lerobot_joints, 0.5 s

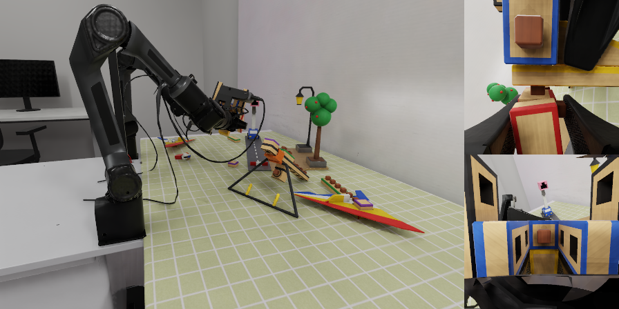R joints 9 82 -33 -65 -55 55, 311 -80 193, 51 84 -19, 80 -55 -24, 31. L joints -37 97 -44 16 -42 47, 347 -32 189, 67 -73 -14, -45 -25 -86, 42. Camera 32 -842 319, 35 89 -28, 93 -36 1
{"right_j1.pos": 8.7, "right_j2.pos": 82.2, "right_j3.pos": -32.6, "right_j4.pos": -65.4, "right_j5.pos": -55.3, "right_j6.pos": 54.6, "right_grip.pos": 31, "left_j1.pos": -36.8, "left_j2.pos": 96.7, "left_j3.pos": -44.4, "left_j4.pos": 15.8, "left_j5.pos": -41.5, "left_j6.pos": 47.2, "left_grip.pos": 42}

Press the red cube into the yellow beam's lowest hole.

{"right_j1.pos": 8.7, "right_j2.pos": 82.2, "right_j3.pos": -32.7, "right_j4.pos": -65.4, "right_j5.pos": -55.4, "right_j6.pos": 54.6, "right_grip.pos": 0, "left_j1.pos": -34.1, "left_j2.pos": 97.5, "left_j3.pos": -43.0, "left_j4.pos": 19.0, "left_j5.pos": -45.1, "left_j6.pos": 45.5, "left_grip.pos": 0}
